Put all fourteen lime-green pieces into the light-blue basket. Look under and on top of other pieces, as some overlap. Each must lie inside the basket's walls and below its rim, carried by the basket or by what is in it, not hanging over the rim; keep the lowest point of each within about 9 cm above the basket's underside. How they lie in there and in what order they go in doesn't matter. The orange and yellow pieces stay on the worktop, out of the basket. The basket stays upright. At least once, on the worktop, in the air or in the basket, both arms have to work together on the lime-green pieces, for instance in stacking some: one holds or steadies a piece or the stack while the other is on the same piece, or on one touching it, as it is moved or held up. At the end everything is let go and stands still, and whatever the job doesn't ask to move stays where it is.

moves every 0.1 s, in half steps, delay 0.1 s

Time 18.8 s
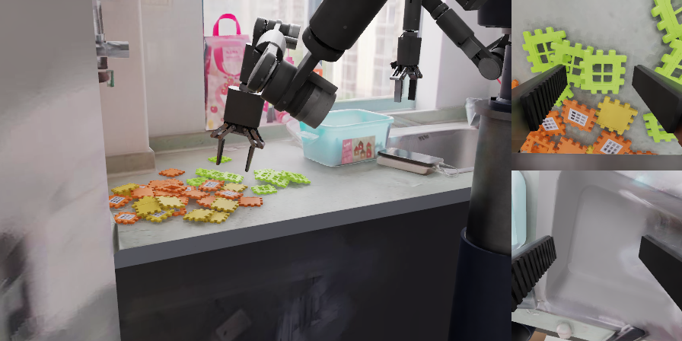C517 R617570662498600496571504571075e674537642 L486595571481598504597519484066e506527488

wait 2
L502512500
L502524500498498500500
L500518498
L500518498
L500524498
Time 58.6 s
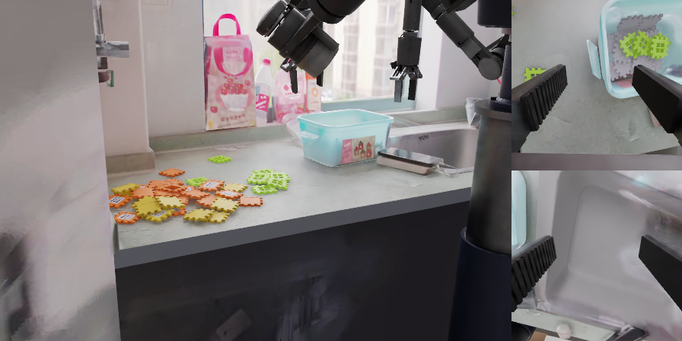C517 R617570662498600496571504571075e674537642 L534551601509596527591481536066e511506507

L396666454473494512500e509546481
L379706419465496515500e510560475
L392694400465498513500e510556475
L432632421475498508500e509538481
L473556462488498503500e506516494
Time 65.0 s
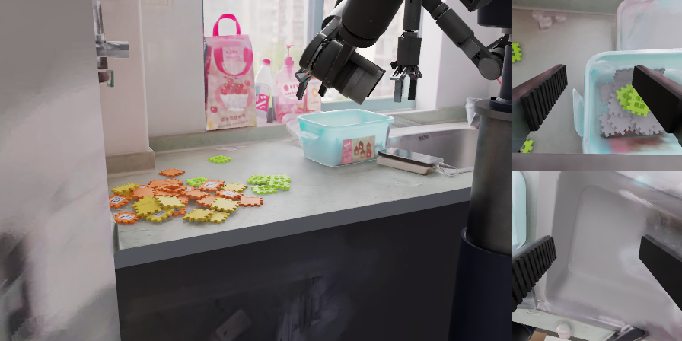C517 R617570662498600496571504571075e674537642 L538558622478585548588496547066e531520512

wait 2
L474516506502494500500e494504494
L407558515502482500500e481508485
L325606514500470502500e464512475
L261642491498462506500e453512466
L244650460497462508500e451512462
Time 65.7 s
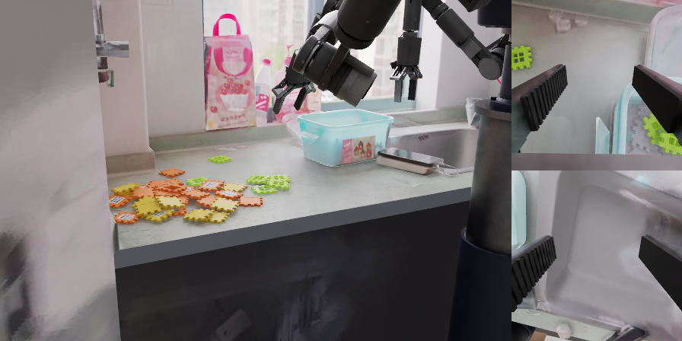C517 R617570662498600496571504571075e674537642 L515573626471583547581496558066e527521509

L277632439494468506500e457508467
L353586447496478504500e472504478
L438534473498490502500e487502489
L485506493
hold
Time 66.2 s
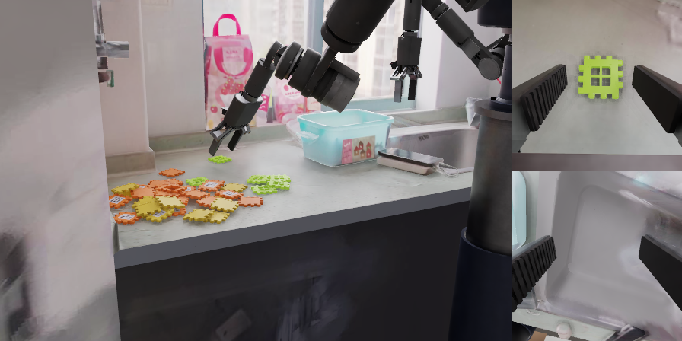C517 R617570662498600496571504571075e674537642 L476596615459583537567501574066e519523502

hold
hold
L500510502
L498520504
L498526500
L500526498
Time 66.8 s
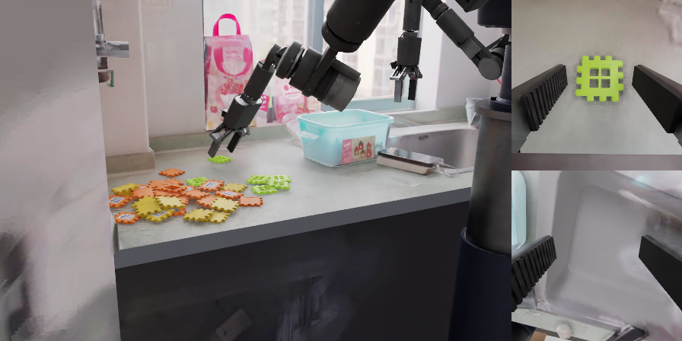C517 R617570662498600496571504571075e674537642 L475598616459583538568500574066e519523503

L502520498
L502516498
L500506500500502502490
L500498500500502502490
L500496500500500500474
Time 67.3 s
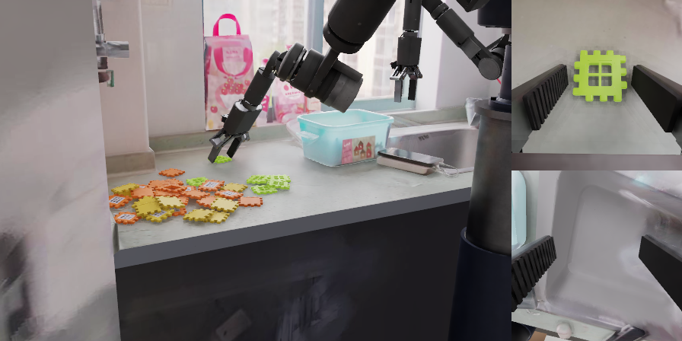C517 R617570662498600496571504571075e674537642 L475601616458583538568501573060e520524503

L500496500500500500482
L500484500500500500485
L500474498500500500485
L518458503500510498485
L537448507500518496490
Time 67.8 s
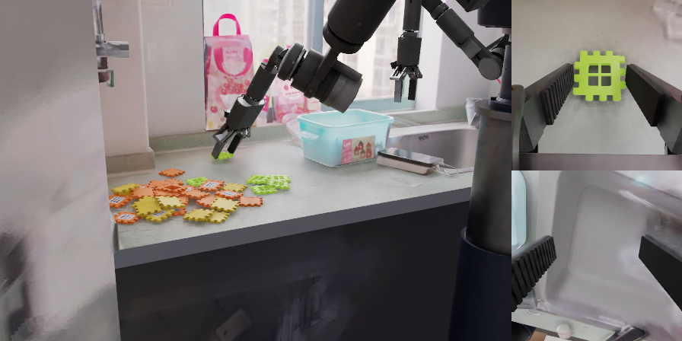C517 R617570662498600496571504571075e674537642 L478597617459583539570501572054e520524503

L559444509502522496490
L577444512502522498490
L583442513502522498490
L587446513500524496490
L587444513500524496490
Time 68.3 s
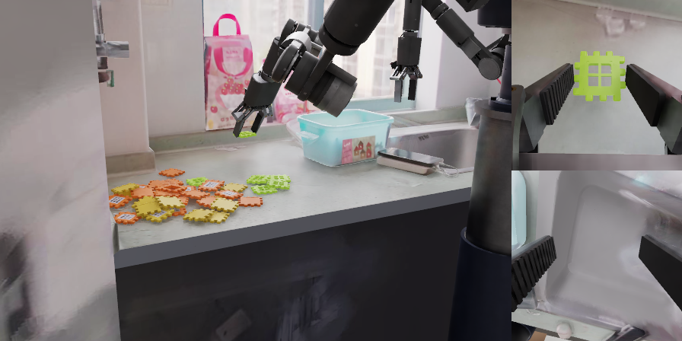C517 R617570662498600496571504571075e674537642 L495582619470584546582498557054e517525501

L587442515500522496490
L587442515502522496490
L588442517502522496490
L587444515500522496490
L589442515500524498490
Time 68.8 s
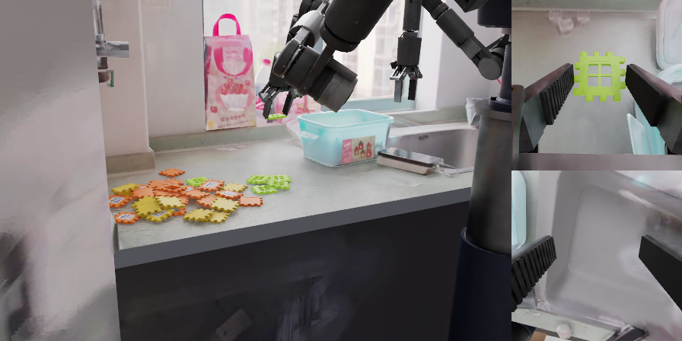C517 R617570662498600496571504571075e674537642 L517569622483585549592495539053e518522504

L587440515502524498490
L587440515502522496490
L587442515500522496490
L589442515500524496490
L581446514502524496490
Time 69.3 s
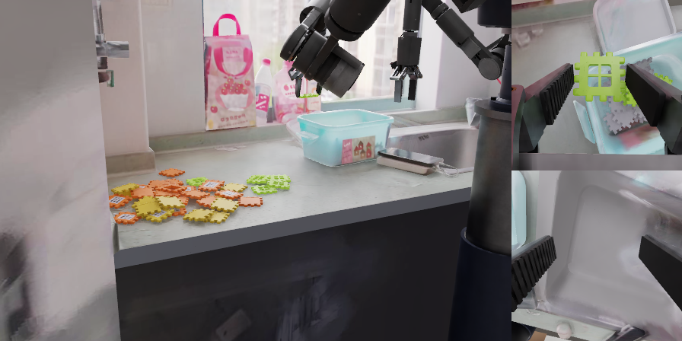C517 R617570662498600496571504571075e674537642 L540555625497586551598492518053e522515510

L569452511502522498490
L537472507500512498490
L512490503e494486504
Le490492499
L496500500
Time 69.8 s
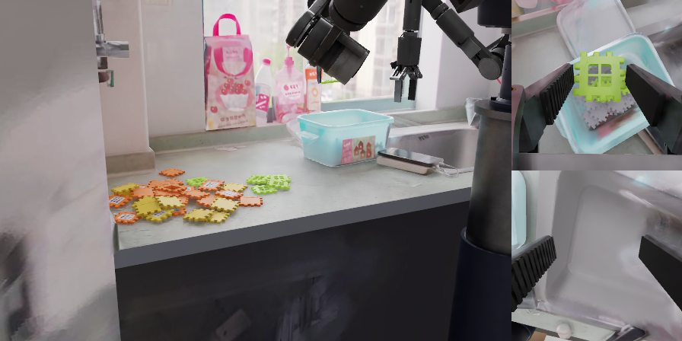C517 R617570662498600496571504571075e674537642 L553547627506586552599490506053e525511514

hold
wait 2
L506550506e509526493
L529658514500498500490e538580475
L560744503e565618459
L569716483e561600461
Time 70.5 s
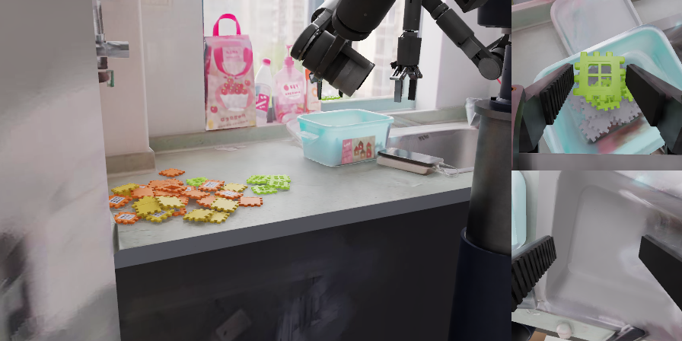C517 R617570662498600496571504571075e674537642 L555566630504585553599491507053e528517512

L541606481e530548480
L515526493
hold
hold
hold
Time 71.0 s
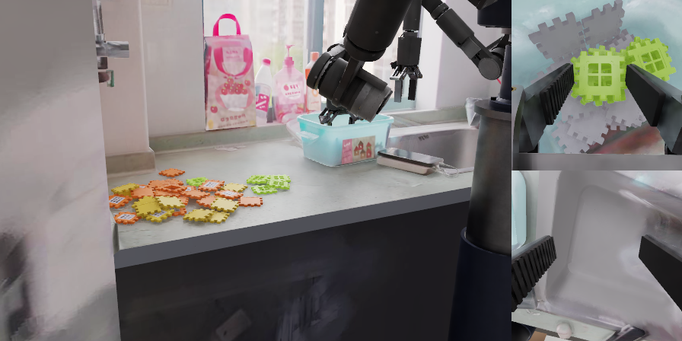C517 R617570662498600496571504571075e674537642 L561587627505586551599491507053e534529507

L500498500500502500514
L500496498500502500510
L497476484500500500508
L494456472e501518486
L481442457492500505500e498500498
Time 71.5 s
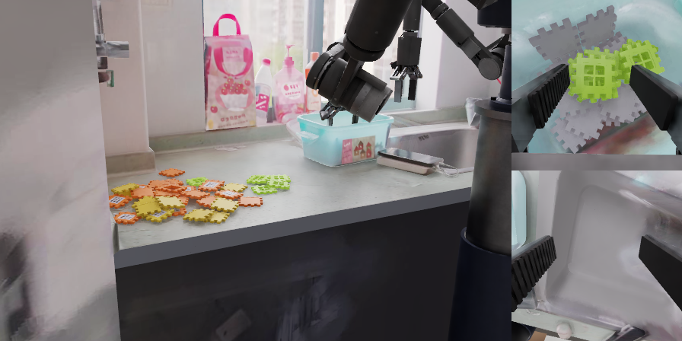C517 R617570662498600496571504571075e674537642 L562583626505586551599491506061e534528507

L473440442482500505500
L459434441481500508500
L449436442481500510500
L447440440481500510500
L447442440481500510500
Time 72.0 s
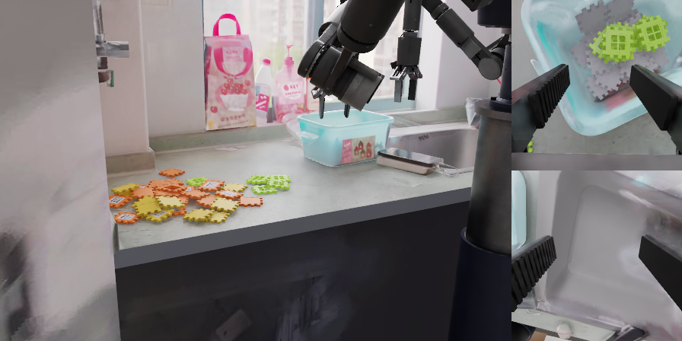C517 R617570662498600496571504571075e674537642 L553569610499593536600498508061e529522510

L452448446481500510513
L456454453479500510513
L476472476488500505510
L494488498e488482503
Le490492501
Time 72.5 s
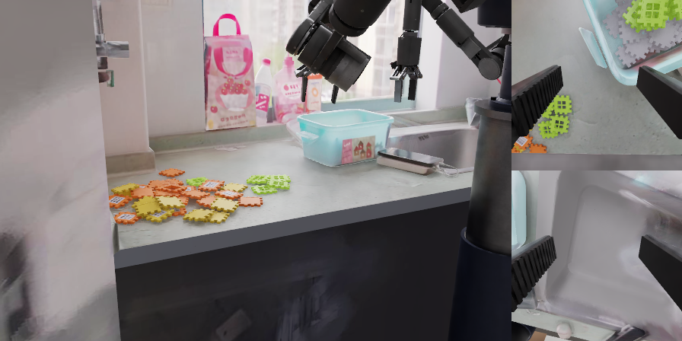C517 R617570662498600496571504571075e674537642 L542559598492597521599506508073e525514513

hold
hold
hold
L459548463492498505500e490532477
L375650369471496512500e475602418
L328726277453496518500e471648364
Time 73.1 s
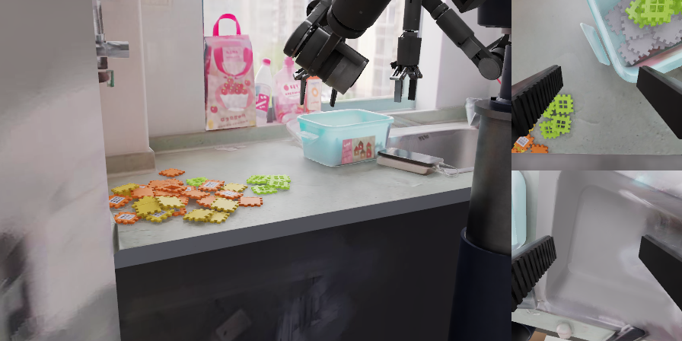C517 R617570662498600496571504571075e674537642 L536566593490598517599509507073e523517509

L397652342467494509500e482596405
L447594388478496504500e493556436
L471542444490500503500e497528466
L490522473
hold
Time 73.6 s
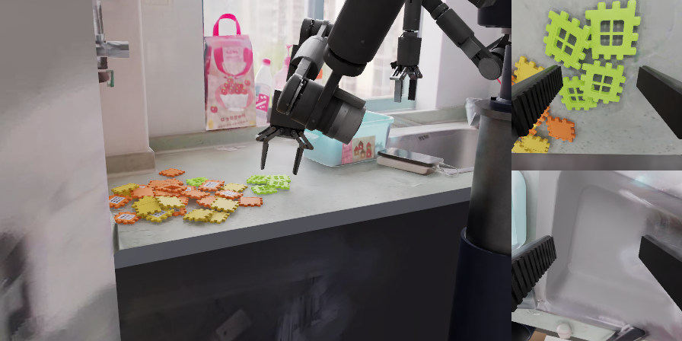C517 R617570662498600496571504571075e674537642 L514595560482598494598518507073e519537489

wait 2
L499504490502506498495
L500508480506512496495
L498512474506512494495
L498512472506512494500
L498512476506512494500e499526458
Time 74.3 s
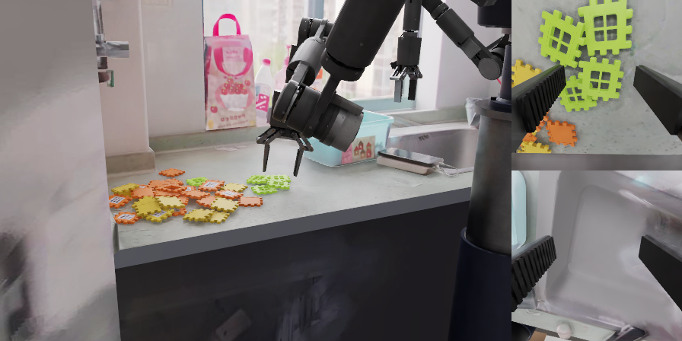C517 R617570662498600496571504571075e674537642 L514596558485599500599515499068e517540484

L498512476506512494500e505528459
L501518486506512494500
L499524492506512494500
L498522494504506496500
L498516494
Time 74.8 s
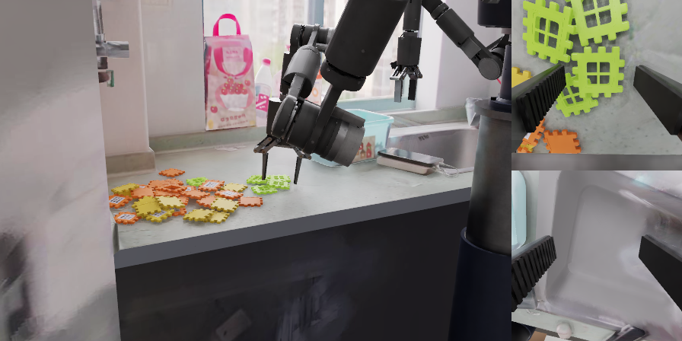C517 R617570662498600496571504571075e674537642 L514600555491599507599510488068e516544475

L500506498500500500488e516510501
L500498500500500500488e518508505
L504498500500498500473
L502496500500500500483
L502484500500500500485
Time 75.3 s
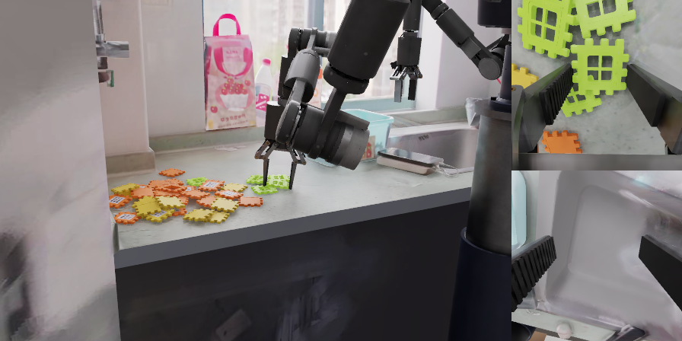C517 R617570662498600496571504571075e674537642 L513601554491599507599510488054e517546474

L502470500500500500485
L516454521508502495485
L529442542515502491490
L545438561519502488490
L556438574519502488490
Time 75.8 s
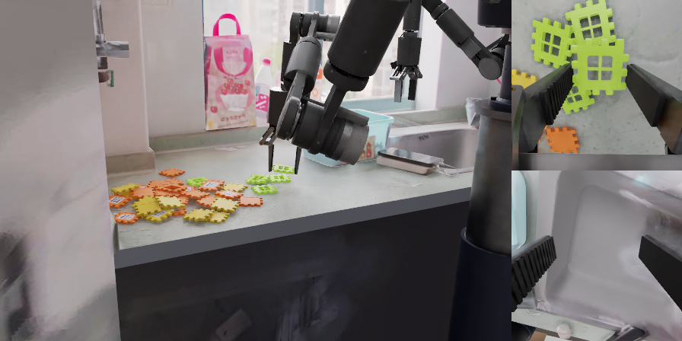C517 R617570662498600496571504571075e674537642 L518591559495599513599506488054e518544478

L560436579517502489490
L563436581517502489490
L563436583519502488490e501470542
L563436581519504488490e493466539
L556436578517504491490
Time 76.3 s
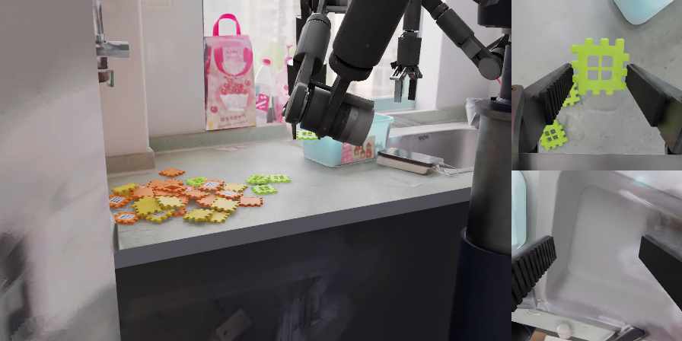C517 R617570662498600496571504571075e674537642 L534575580507595529599497487054e522540489

L558436578517502491490
L562436579519502488490e499466536
L562436579519502488490e489460533
L554436576517504493490
L558436576517504491490
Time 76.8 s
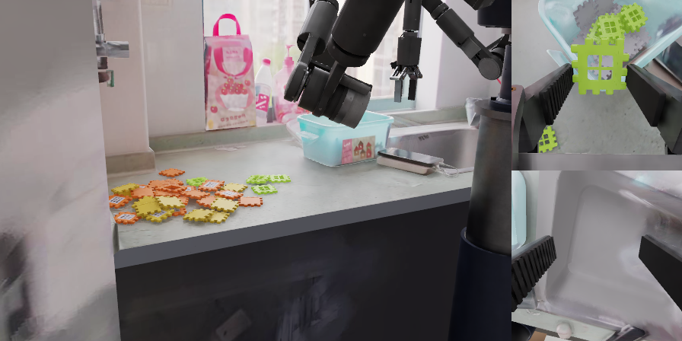C517 R617570662498600496571504571075e674537642 L549559600516588545598490484054e522532498

L556442570517502489490e496468526
L549450560517502489490e483470515
L523472532510502497490
L505494508
hold
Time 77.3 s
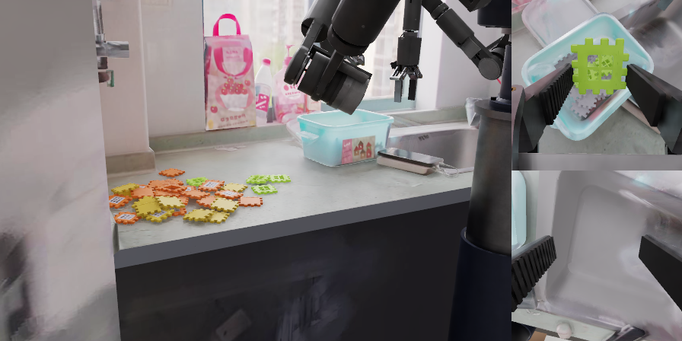C517 R617570662498600496571504571075e674537642 L561548614524580555597485480054e523526504

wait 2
L501516508e504504500
L504560530496494504490e518508505
L506612548493488511490e535512511
L512646551491488515490e545514514
L511652543491492519490e549514514
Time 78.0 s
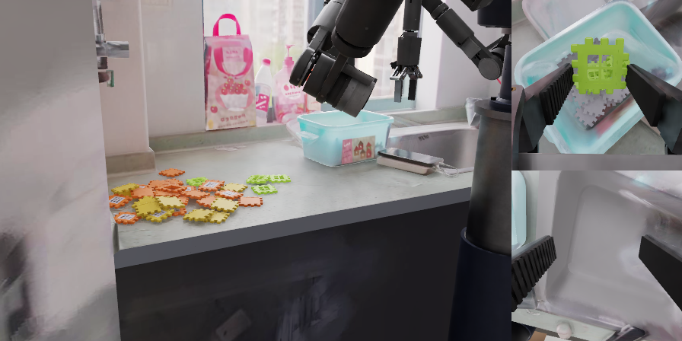C517 R617570662498600496571504571075e674537642 L559564622516583554599490487054e526527505

L508630529493496519490e543512513
L507584515497498512490e529508508
L506534504e512504503
L504508500
hold
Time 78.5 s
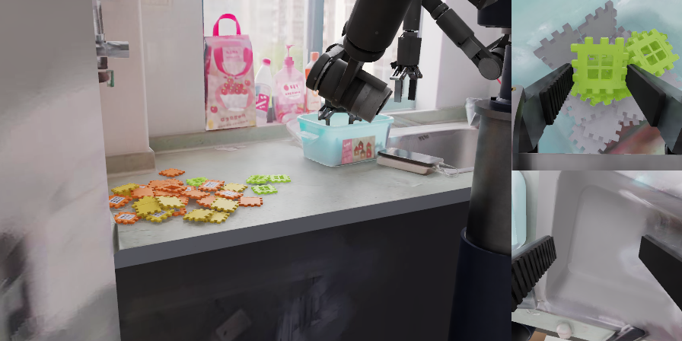C517 R617570662498600496571504571075e674537642 L560586627505586551600501490054e534529507

hold
hold
L500498498500500500514
L500496498500500500510
L499468492500500500508
L497442484e502500500
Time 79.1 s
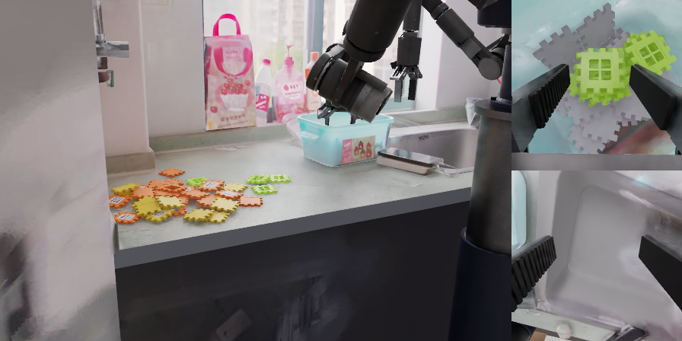C517 R617570662498600496571504571075e674537642 L561585627505586551600500490061e533528507

L482418469490508501500e485472513
L472408456480514500500
L446406452480516502500
L431420445480516502500
L430436449478516502506
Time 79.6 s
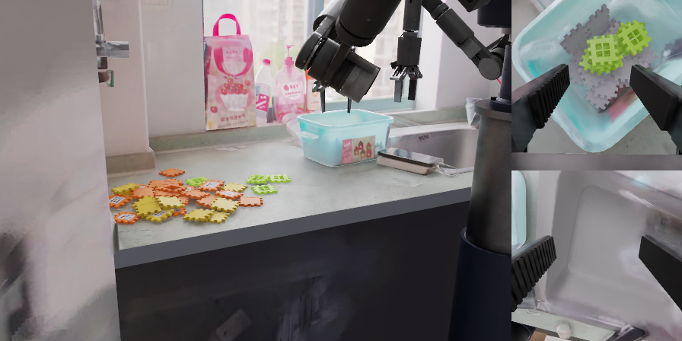C517 R617570662498600496571504571075e674537642 L555565615510592537598498479062e528518511

L434444455478516502506e447412514
L462464477488508503505e463440509
L478484496
hold
hold
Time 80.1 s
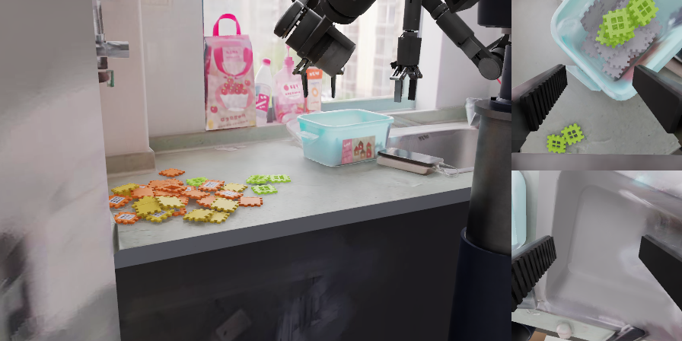C517 R617570662498600496571504571075e674537642 L544557608511596526596497471066e518506513

hold
L479518488496502500500e491508491
L426566454490506501500e469530464
L374618408482510501500e444556432
L334654361476512502500e430570405
L335656339474514502500e433568395
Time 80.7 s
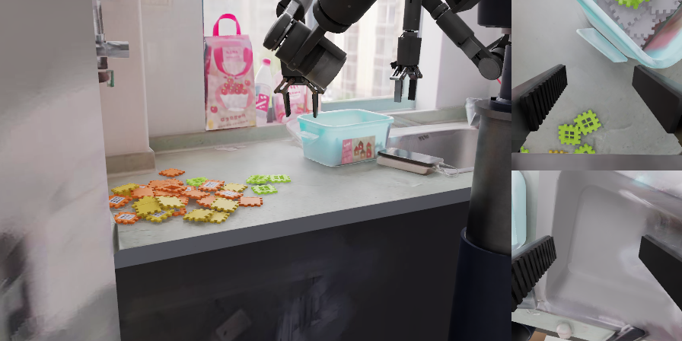C517 R617570662498600496571504571075e674537642 L527572595511598517593495464066e512512505

L361634344476510500500e446556404
L411586391484506499500e467534432
L462536451494500500500e486516469
L491508487
hold
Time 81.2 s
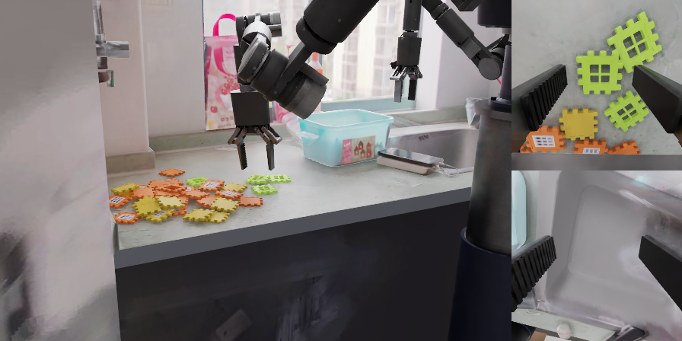C517 R617570662498600496571504571075e674537642 L502595568512599502591490459066e502523488

hold
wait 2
L502512500
L502522500498500500500
L502526498
L502526500
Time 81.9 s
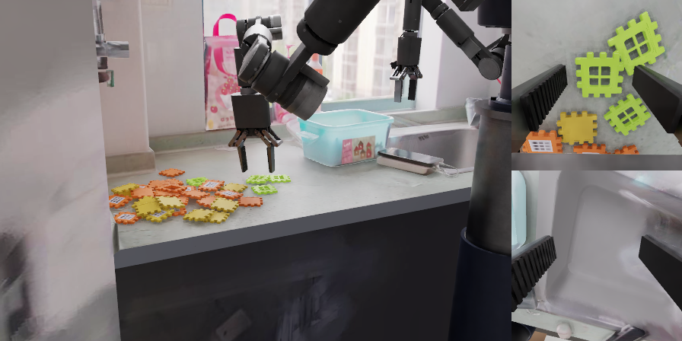C517 R617570662498600496571504571075e674537642 L503598568512599502591490459066e503523488

L502522498
L502516498
L502506500498500498490
L500498500498500498490
L500494502500500500473
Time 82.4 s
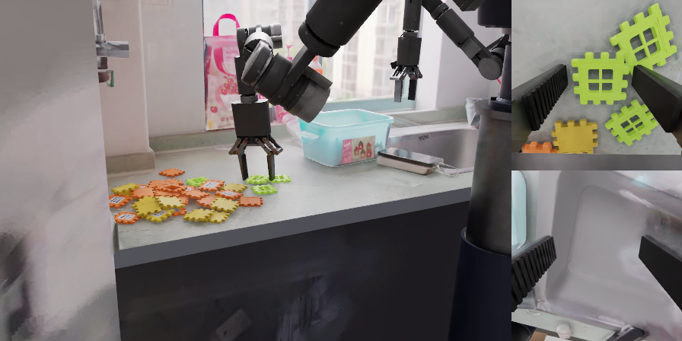C517 R617570662498600496571504571075e674537642 L503602568512599501591489459061e504524488

L500494500500500500481
L500484500500500500485
L498472500500500500485
L513454517508494499485
L529440534518488501490
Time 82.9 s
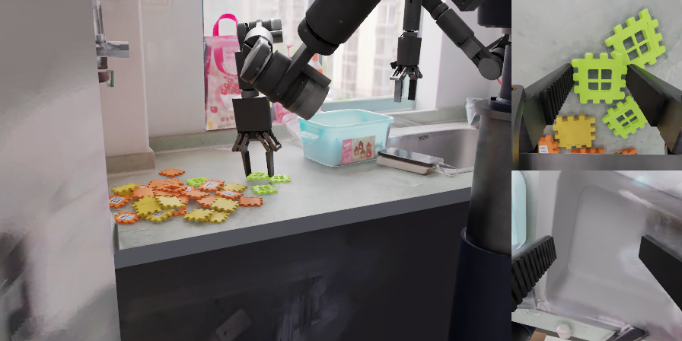C517 R617570662498600496571504571075e674537642 L504597569512599501591489460054e503523489

L548436552520488500490
L561438561518490499490
L566434569520490498490
L570434573522488498490
L572434571520488498490
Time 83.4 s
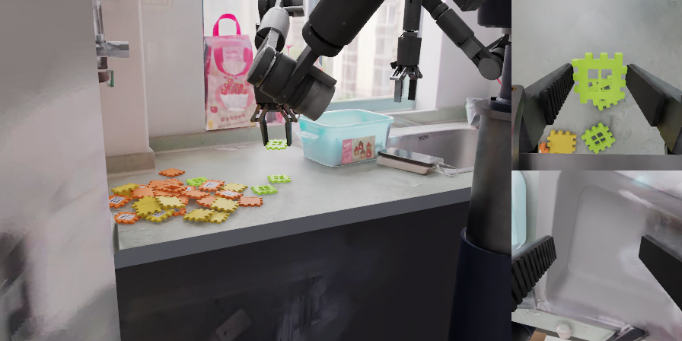C517 R617570662498600496571504571075e674537642 L517581583511597520595495470053e506524491

L572434569520488498490
L572434571520490498490e521486532
L572434569520490498490e519480535
L566432569518488499490
L570432571520488498490
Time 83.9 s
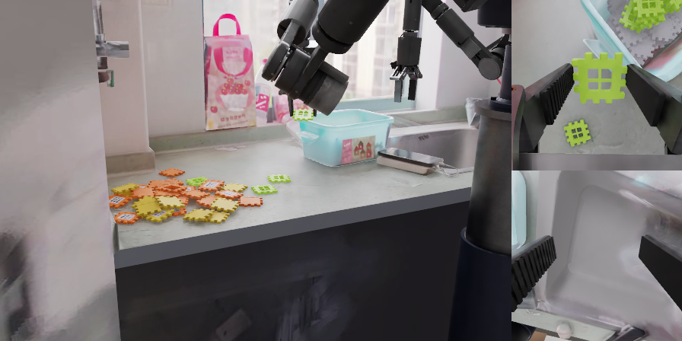C517 R617570662498600496571504571075e674537642 L534565601509592538598498482053e513523498

L563438563520488498490
L558446554520490498490
L532470530512494499490e507490511
L515494507e494490504
hold
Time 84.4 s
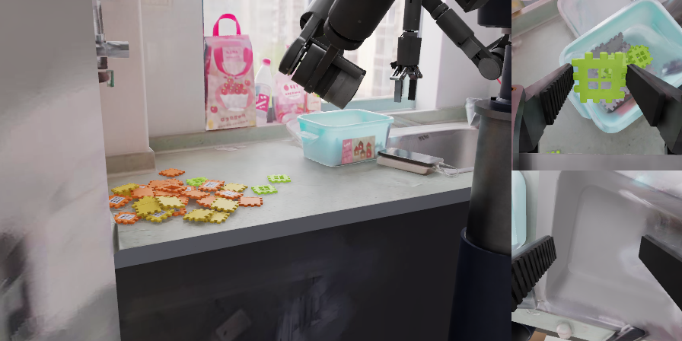C517 R617570662498600496571504571075e674537642 L548552615507585552600498490053e521522505

hold
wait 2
L509516511e508500505
L529562536e527510510
L551612556498498498490e549520516
L565638559e564524519
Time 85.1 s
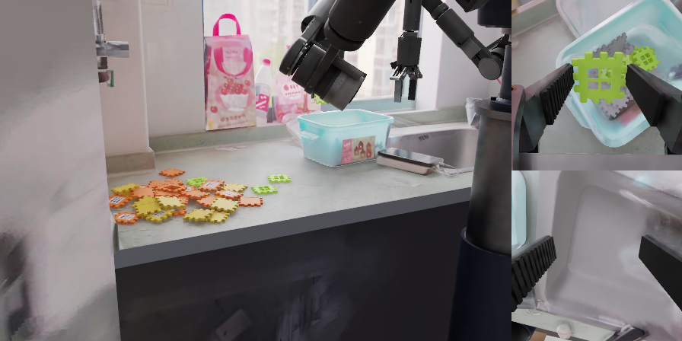C517 R617570662498600496571504571075e674537642 L549560620505585552600499492053e522522506

L564628547498502502490e562522517
L546588526e543514511
L523538508e520506504
L506508502
hold
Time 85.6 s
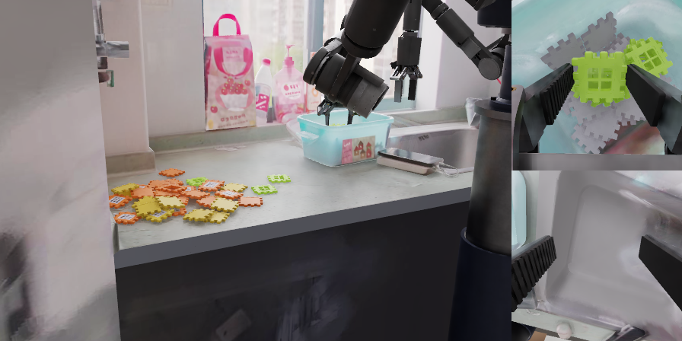C517 R617570662498600496571504571075e674537642 L560583628505586551600499491053e533527508

hold
hold
L500500498500500500514
L500498498500500500510
L499474484500500500508
L496454470e497512488
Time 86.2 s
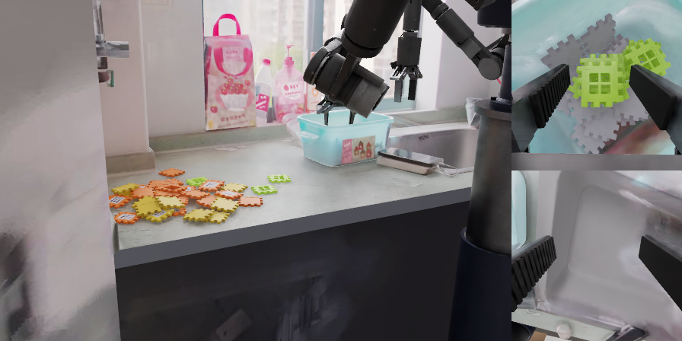C517 R617570662498600496571504571075e674537642 L561581628505586551600499491061e533526509

L480440453490494499500e494494502
L469438438478488498500
L457432437476486500500
L451436436476486500500
L453444444476488498506
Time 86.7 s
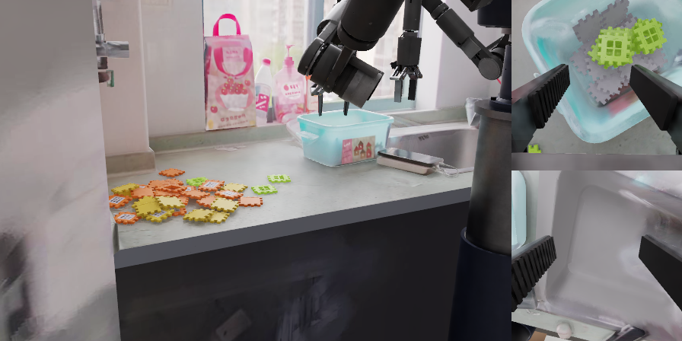C517 R617570662498600496571504571075e674537642 L552568612501593537600498500061e530521510

L458450449476486498506e470432524
L476468474486492499505e475452514
L486484497
hold
hold
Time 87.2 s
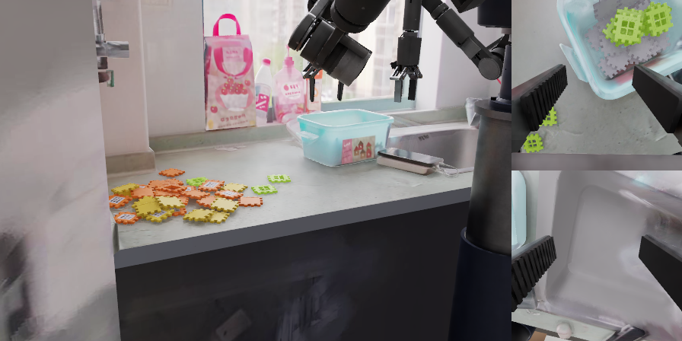C517 R617570662498600496571504571075e674537642 L547558604501597525600497507066e525512513

hold
L478520482496498500500e489516487
L424570430490492499500e462556447
L366626358480488496500e433598393
L335660296472484496500e422618348
L339656266472484498500e430610325
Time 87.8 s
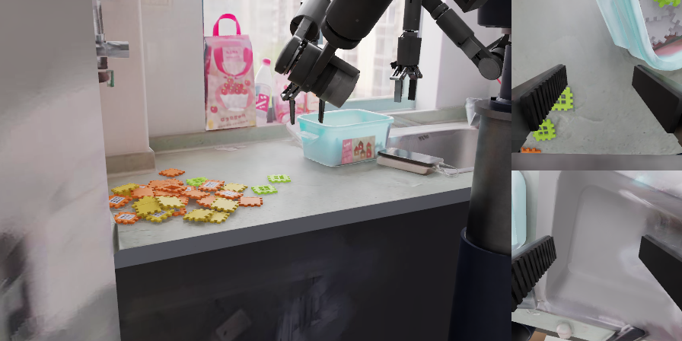C517 R617570662498600496571504571075e674537642 L529575585502599515599497512066e517523501

L370626278474486502500e449586336
L417580344482490501500e471550388
L466534430492496501500e488518451
L493508485
hold
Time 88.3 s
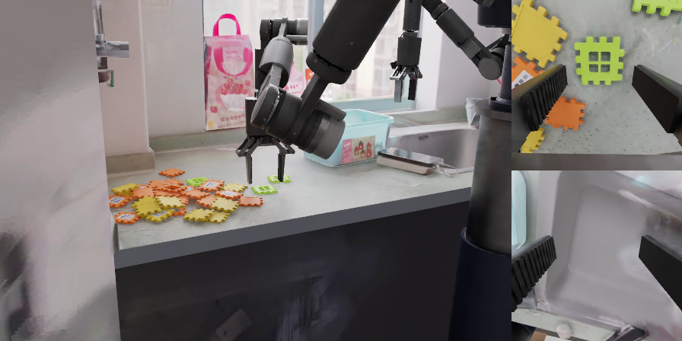C517 R617570662498600496571504571075e674537642 L506597547500600499598500520066e507539472

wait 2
L500508500
L500518500
L500522498
L500524498
L500520498
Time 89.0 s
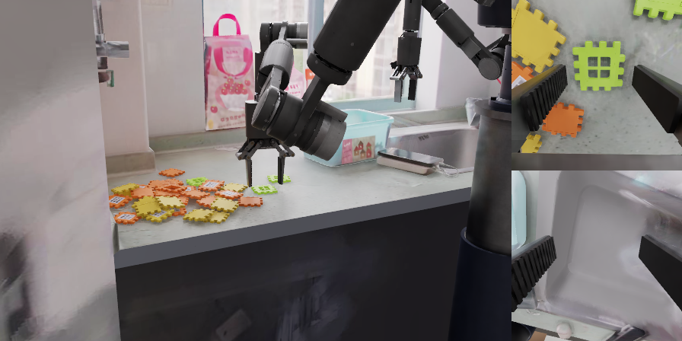C517 R617570662498600496571504571075e674537642 L506600548500600500598500521066e508540472

L502514498
L500506500498500500490
L500498500498500500490
L500496500500500500474
L500494500500500500482
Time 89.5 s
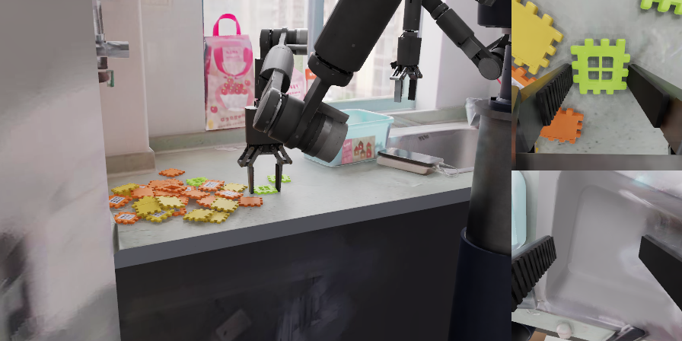C517 R617570662498600496571504571075e674537642 L506602547500600499598500521055e508541471

L500484500500500500485
L500472502500500500485
L512456519508504499485
L523446536514510497490
L539442557516510495490
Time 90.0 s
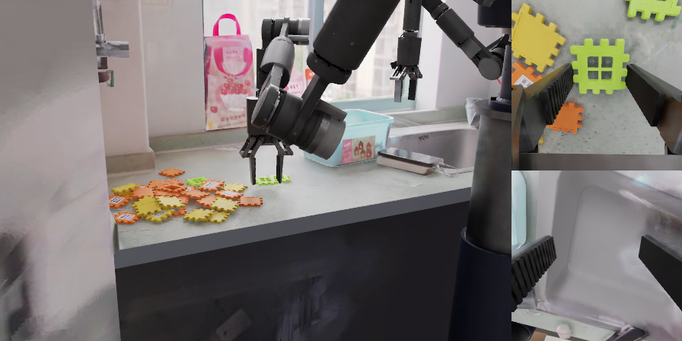C517 R617570662498600496571504571075e674537642 L507596549500600502598499518054e508539473

L550440572516510497490
L556438580516510497490
L554438580516510497490
L554438580516510497490
L556440578516510495490
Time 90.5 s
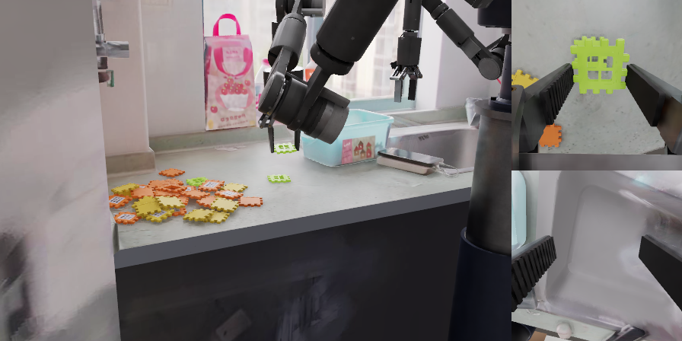C517 R617570662498600496571504571075e674537642 L519580567505599515599494509054e511535484

L556440580516512495490
L556438578514512497490e502458548
L556438578516510497490e498454546
L550438576516510499490
L552440576514510497490
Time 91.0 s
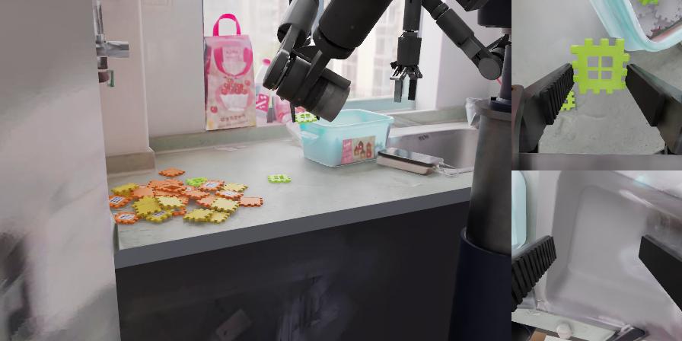C517 R617570662498600496571504571075e674537642 L534565588511595528599489499054e513526496

L556438578516510495490
L552444570516510497490e499454532
L545450561514510497490e490454525
L518472531508506499490
L505490510
